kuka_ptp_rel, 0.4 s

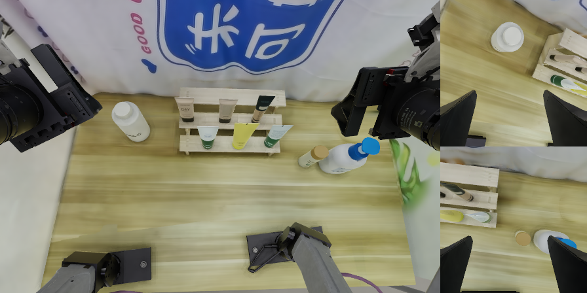R joints -30 63 85 -66 -22 -20, 244 -306 325, 77 0 -63, 1 -100 1, 87. L joints -10 71 91 -68 -6 -30, 277 181 312, 67 -1 -74, 27 -93 26, 77. Camera 85 -20 663, 31 -9 -95, -11 -99 6

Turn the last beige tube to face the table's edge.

R: GRIP(87.0)
L: PTP_REL {A1 13.33, A2 -9.59, A3 -5.23, A4 4.09, A5 7.53, A6 19.40}
L: GRIP(85.7)
